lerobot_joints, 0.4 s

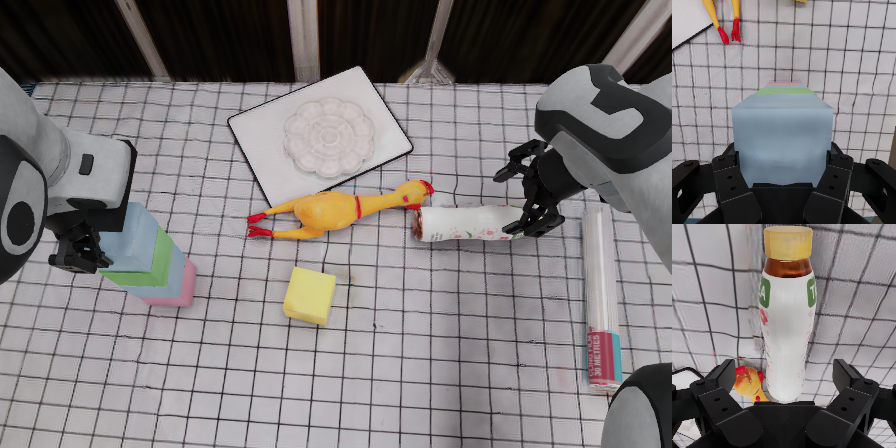R joints 3 28 -14 -111 38 125 4, 590 -280 107, -4 42 -91, -100 -8 1, 85. L joints 4 -12 0 -139 0 127 49, 459 284 265, 1 0 -100, -100 -1 -1, 61. Camera 250 -5 857, 36 0 -93, 3 -100 1
{"right_j1.pos": 2.6, "right_j2.pos": 28.5, "right_j3.pos": -14.3, "right_j4.pos": -110.8, "right_j5.pos": 38.2, "right_j6.pos": 124.5, "right_j7.pos": 4.4, "right_grip.pos": 100, "left_j1.pos": 4.0, "left_j2.pos": -12.3, "left_j3.pos": 0.3, "left_j4.pos": -138.6, "left_j5.pos": 0.1, "left_j6.pos": 126.5, "left_j7.pos": 48.9, "left_grip.pos": 72}

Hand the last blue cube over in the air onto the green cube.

{"right_j1.pos": 2.6, "right_j2.pos": 28.5, "right_j3.pos": -14.3, "right_j4.pos": -110.8, "right_j5.pos": 38.2, "right_j6.pos": 124.5, "right_j7.pos": 4.4, "right_grip.pos": 100, "left_j1.pos": 4.0, "left_j2.pos": -12.5, "left_j3.pos": 0.3, "left_j4.pos": -138.5, "left_j5.pos": 0.1, "left_j6.pos": 126.0, "left_j7.pos": 48.4, "left_grip.pos": 100}
